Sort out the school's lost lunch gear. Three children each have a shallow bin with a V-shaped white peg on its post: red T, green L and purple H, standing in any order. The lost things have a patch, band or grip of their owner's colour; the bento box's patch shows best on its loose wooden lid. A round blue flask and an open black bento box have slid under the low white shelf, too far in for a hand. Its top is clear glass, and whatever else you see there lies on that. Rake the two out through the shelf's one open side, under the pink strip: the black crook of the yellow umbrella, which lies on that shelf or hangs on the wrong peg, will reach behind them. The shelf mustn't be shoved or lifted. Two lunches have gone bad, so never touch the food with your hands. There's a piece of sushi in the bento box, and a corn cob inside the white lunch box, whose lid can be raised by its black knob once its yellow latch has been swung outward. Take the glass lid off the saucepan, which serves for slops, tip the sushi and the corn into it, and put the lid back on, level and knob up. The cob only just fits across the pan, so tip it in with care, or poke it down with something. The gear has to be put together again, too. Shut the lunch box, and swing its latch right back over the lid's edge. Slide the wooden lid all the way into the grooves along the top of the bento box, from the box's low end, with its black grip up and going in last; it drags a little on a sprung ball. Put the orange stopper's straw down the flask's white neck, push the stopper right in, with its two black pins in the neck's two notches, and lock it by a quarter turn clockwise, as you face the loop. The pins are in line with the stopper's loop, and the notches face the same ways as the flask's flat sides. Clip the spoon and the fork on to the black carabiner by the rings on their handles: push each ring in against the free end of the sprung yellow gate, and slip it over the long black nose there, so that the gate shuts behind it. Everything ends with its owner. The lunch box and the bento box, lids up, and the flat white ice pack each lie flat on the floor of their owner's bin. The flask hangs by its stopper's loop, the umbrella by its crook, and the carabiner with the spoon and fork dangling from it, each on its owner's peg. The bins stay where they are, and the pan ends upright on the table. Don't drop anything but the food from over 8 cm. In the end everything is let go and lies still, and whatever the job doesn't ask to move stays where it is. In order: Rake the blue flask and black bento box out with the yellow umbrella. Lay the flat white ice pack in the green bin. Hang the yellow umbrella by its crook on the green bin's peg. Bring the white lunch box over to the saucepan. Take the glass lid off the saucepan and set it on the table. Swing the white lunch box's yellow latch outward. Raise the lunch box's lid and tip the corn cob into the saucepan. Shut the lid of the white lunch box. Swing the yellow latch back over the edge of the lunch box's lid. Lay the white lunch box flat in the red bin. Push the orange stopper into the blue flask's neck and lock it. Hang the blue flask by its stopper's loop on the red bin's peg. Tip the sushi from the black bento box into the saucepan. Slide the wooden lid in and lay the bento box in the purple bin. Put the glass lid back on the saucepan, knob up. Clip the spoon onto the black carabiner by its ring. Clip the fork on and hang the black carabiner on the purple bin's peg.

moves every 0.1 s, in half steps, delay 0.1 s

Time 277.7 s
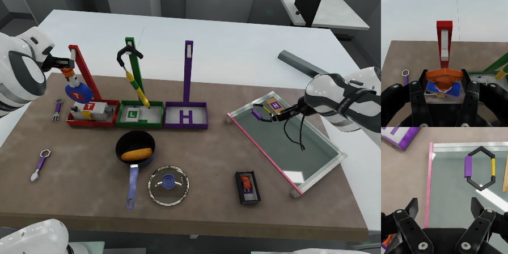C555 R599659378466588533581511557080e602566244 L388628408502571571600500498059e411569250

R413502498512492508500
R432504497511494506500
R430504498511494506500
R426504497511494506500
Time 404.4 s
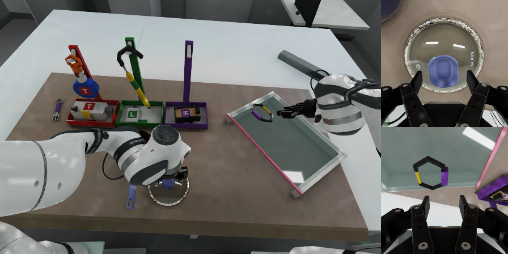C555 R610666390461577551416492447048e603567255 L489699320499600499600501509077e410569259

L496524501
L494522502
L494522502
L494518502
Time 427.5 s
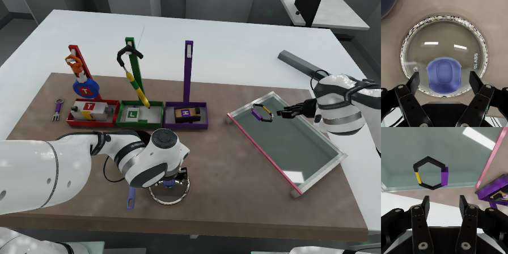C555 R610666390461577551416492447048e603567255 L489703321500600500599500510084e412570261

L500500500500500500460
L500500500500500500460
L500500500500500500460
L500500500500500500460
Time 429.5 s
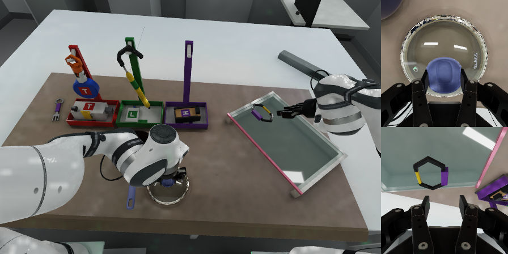C555 R610666390461577551416492447048e603567255 L488695319500600498599501511053e410569255

L503364514
L492396523
L481422533498498501490
L468448545
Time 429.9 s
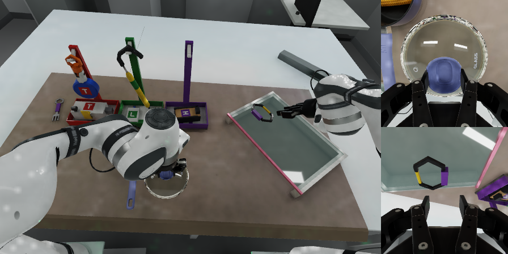C555 R610666390461577551416492447048e603567255 L487677320499600501599501510053e406569243

L460466555
L447476566494500500490
L437480575
L429482582494500502490
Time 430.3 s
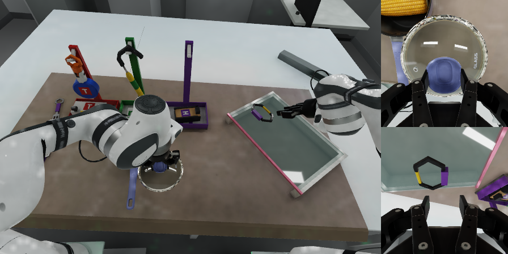C555 R610666390461577551416492447048e603567255 L480674325499600498599501510053e404569242

L446482569
L444484570
L441486573498500505490
L431488581497500508490
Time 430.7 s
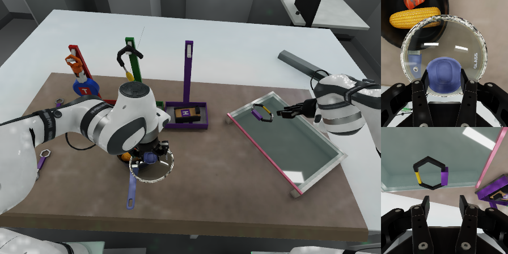C555 R610666390461577551416492447048e603567255 L471673333500600496599500510053e404569243

L442490575497500508490
L439492580497500508490
L439496585497500508490
L442500581497500508490
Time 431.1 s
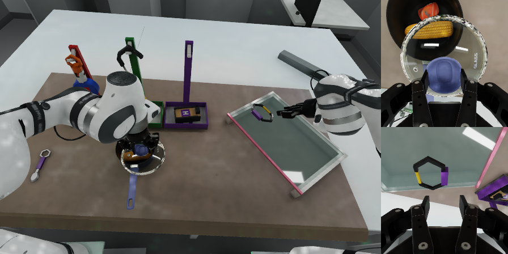C555 R610666390461577551416492447048e603567255 L463671340500600495599501511053e404569245

L444504581495500509490
L450506574495500509490
L463504562495500509490
L471514557497500508490
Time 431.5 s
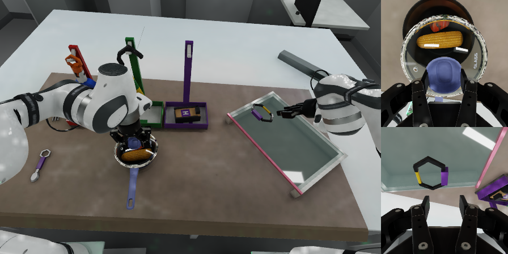C555 R610666390461577551416492447048e603567255 L455671346499600494599502511053e404568248

L477522550499500507490
L479526545499502507490
L483528543500502506490
L485528543
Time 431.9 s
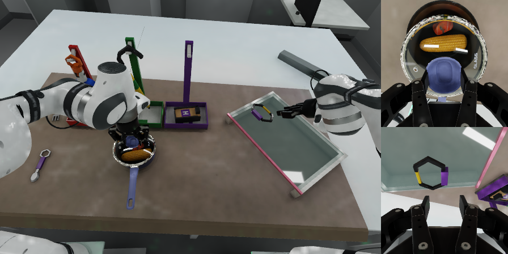C555 R610666390461577551416492447048e603567255 L453674348498600492599503511053e404568251

L487528542
L487528538
L486524536
L486524534
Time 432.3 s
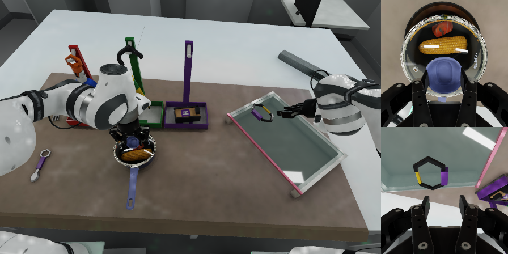C555 R610666390461577551416492447048e603567255 L453676349498600492599502510053e404568254

L485524532502500506490
L485522532502500506490
L485518532502500506490
L485516532502500506490
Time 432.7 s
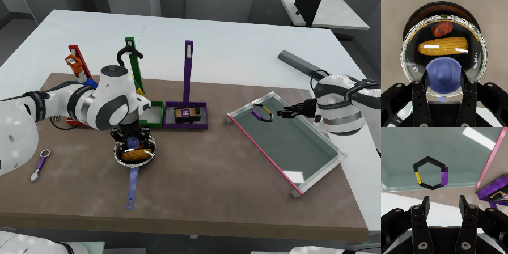C555 R610666390461577551416492447048e603567255 L453677349498600491599502510053e405568255

L485514532502500506490
L485512532502500506490
L485512532502500506490
L488510529
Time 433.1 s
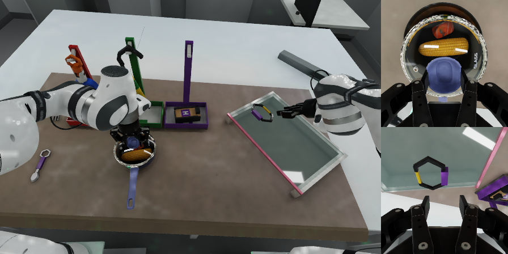C555 R610666390461577551416492447048e603567255 L452678350498600492599503510053e405568255

L494506522
L502500516
L506496510
L506494504
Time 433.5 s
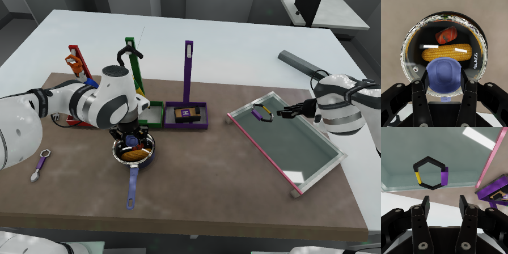C555 R610666390461577551416492447048e603567255 L451680353496600492599504509053e405568258

L504494499
L500496494
L499498492
L499498492
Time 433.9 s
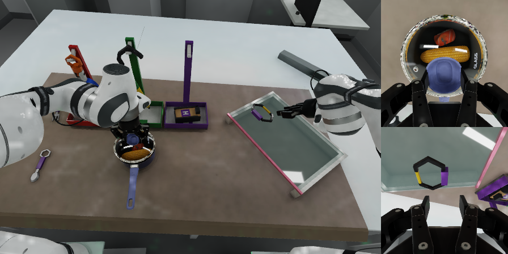C555 R610666390461577551416492447048e603567255 L452680354497600492599504510053e405568259

L499498492
L500498494
L500498496
L500498496
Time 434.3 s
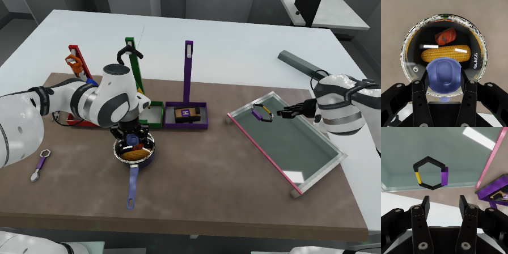C555 R610666390461577551416492447048e603567255 L451680354496600492599505510053e405568259

L500498496
L499496496
L499496498
L499496498
L499496498
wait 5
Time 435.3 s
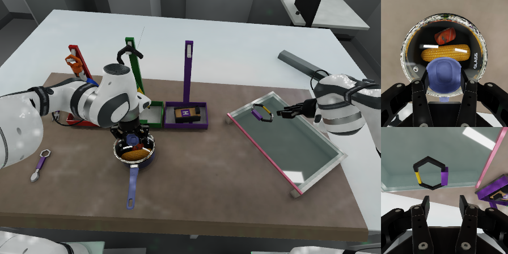C555 R610666390461577551416492447048e603567255 L452679353496600492599505510053e405568259

hold
L497504499
L497508497
L494510496
L494514496
L494516496
L497514503
L502512510
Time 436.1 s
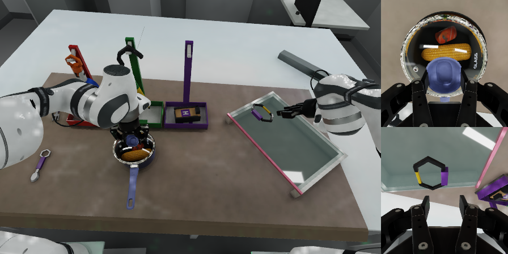C555 R610666390461577551416492447048e603567255 L451680353496600491599505510053e405568259

L504510516
L506510519
L509510522
L510510524
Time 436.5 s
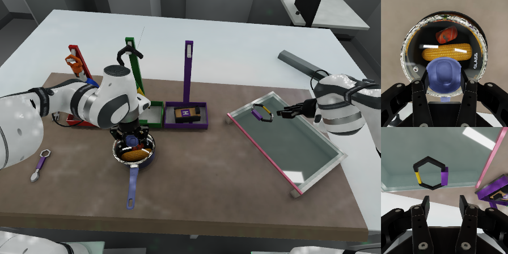C555 R610666390461577551416492447048e603567255 L451680353495600491599506510053e405568259

L512510523
L512510523
L511510522
L511510522
L511510522
L511510522
L510510520
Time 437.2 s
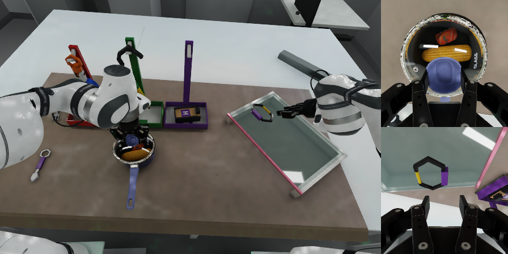C555 R610666390461577551416492447048e603567255 L451680354495600492599505510053e405568259

L508510514
L504506509
L502502506
hold
